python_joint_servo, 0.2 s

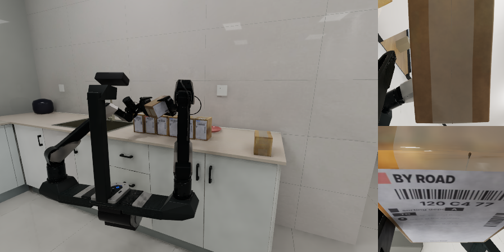R joints 14 94 -63 -14 54 53, 345 -120 229, 37 92 -15, 29 -27 -92, 79. L joints -25 144 -113 -72 -71 -105, 419 -40 229, -18 -96 22, -31 27 91, 105. Camera -737 -523 371, 95 20 -22, 21 -98 0
right.servo_j([0.241, 1.649, -1.106, -0.236, 0.942, 0.929])
right.gripper.move(0.079)
left.servo_j([-0.440, 2.516, -1.965, -1.252, -1.247, -1.825])
left.gripper.move(0.105)

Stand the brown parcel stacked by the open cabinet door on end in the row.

right.servo_j([0.205, 1.597, -1.097, -0.160, 0.894, 0.866])
right.gripper.move(0.062)
left.servo_j([-0.419, 2.444, -1.856, -1.201, -1.258, -1.709])
left.gripper.move(0.106)
